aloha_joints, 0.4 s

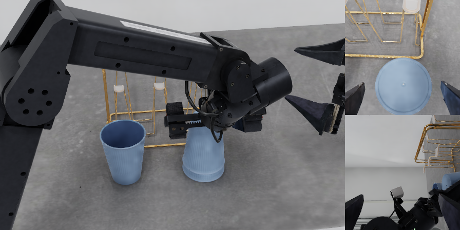R joints -21 27 12 19 -72 93, 209 -203 234, 62 78 -1, -1 0 -100, 87. L joints -71 115 92 -53 -40 -66, 247 -68 116, 65 3 -76, 3 -100 -2, 86. Camera -340 74 598, 79 -11 -61, -13 -99 0
[-1.236, 2.001, 1.606, -0.916, -0.700, -1.160, 0.98, -0.366, 0.474, 0.204, 0.331, -1.252, 1.619, 0.99]

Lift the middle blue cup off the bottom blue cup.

[-1.214, 2.013, 1.581, -0.862, -0.679, -1.128, 1.00, -0.366, 0.474, 0.204, 0.331, -1.252, 1.619, 1.00]
